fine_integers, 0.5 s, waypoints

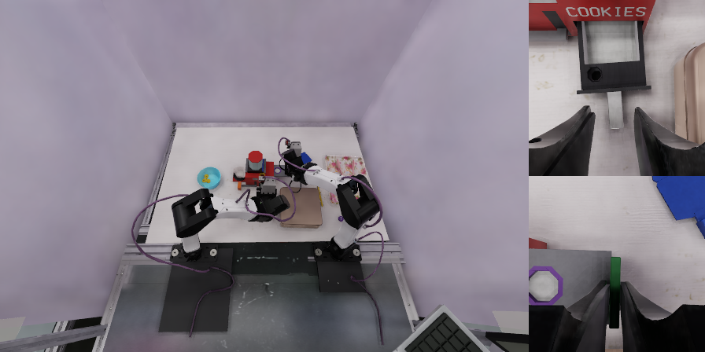R 391 -126 87, 75 -4 -67, -2 -100 3, 8. L 241 -3 58, 82 -2 -57, -3 -100 0, 38. Camera -164 14 945, 51 -1 -86, 0 -100 1
39067,-12593,8730,28347,-145,12697,837,24103,-255,5830,27722,-410,14593,3757

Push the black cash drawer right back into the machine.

39551,-12005,8833,28395,-443,13074,0,24435,-439,4089,27617,-363,14666,3790
